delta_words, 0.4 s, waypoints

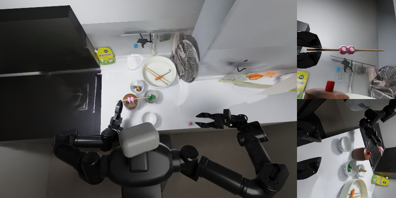R 312 1001 162, -81 56 16, 28 14 95, 38. L -200 997 286, 24 -41 88, 22 91 36, 6. Camera 1219, -1 96 29, 100 1 0

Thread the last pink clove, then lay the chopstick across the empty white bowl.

R right 37 down 107 near 7 tipaway 5 ccw 4 tipright 6 open 1 L right 0 tipaway 0 close 6
